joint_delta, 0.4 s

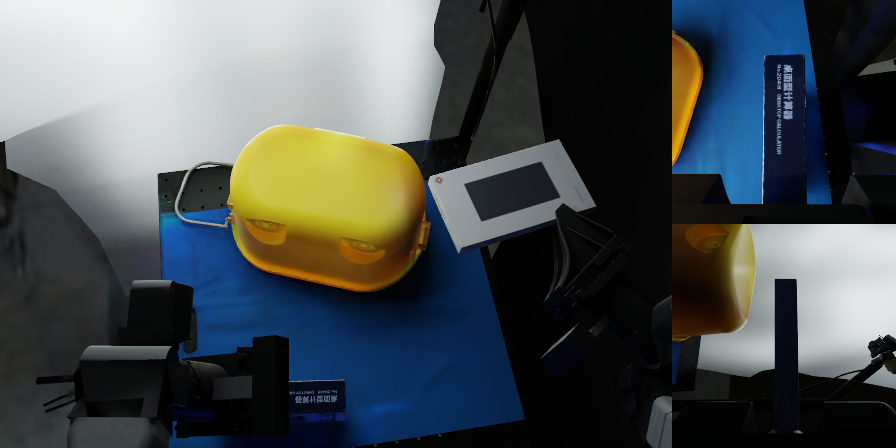R joints -13 94 41 52 -49 -90, 463 -259 213, 81 58 -1, 2 -1 100, 11. L joints -8 95 88 -76 26 88, 313 168 158, 4 -45 -89, -99 11 -10, 28. Camera 170 59 929, 40 -6 -91, -14 -99 0

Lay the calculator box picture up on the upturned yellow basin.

R500500500500500500489 L530496592445589418472
